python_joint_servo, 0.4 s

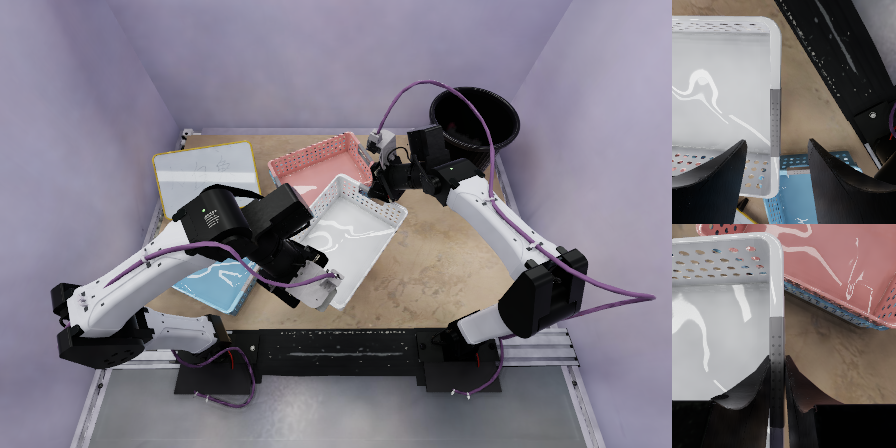R joints 22 87 78 -34 -29 -18, 342 -86 213, 40 68 -61, 81 -58 -11, 11. L joints -60 76 95 -88 21 62, 93 79 268, -16 -45 -88, -81 56 -14, 51. Camera -110 10 857, 48 -1 -87, 0 -100 0
right.servo_j([0.385, 1.526, 1.355, -0.595, -0.503, -0.306])
right.gripper.move(0.011)
left.servo_j([-1.042, 1.327, 1.651, -1.531, 0.364, 1.090])
left.gripper.move(0.051)

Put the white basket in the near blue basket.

right.gripper.move(0.000)
left.servo_j([-1.016, 1.293, 1.484, -1.409, 0.376, 1.119])
left.gripper.move(0.052)
